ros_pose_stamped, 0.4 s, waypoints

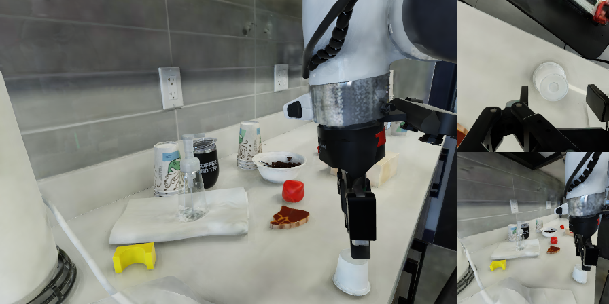R 214 211 81, -12 -8 -99, -58 81 0, 66. Camera 71 535 314, 76 -57 -31, -61 -79 -4
pose: {position: {x: 0.2140, y: 0.2108, z: 0.0812}, orientation: {x: 0.304, y: -0.950, z: 0.020, w: 0.068}}
gripper: {position: 0.0661}

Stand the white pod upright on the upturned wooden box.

pose: {position: {x: 0.2136, y: 0.2125, z: 0.0371}, orientation: {x: 0.305, y: -0.949, z: 0.021, w: 0.071}}
gripper: {position: 0.0656}
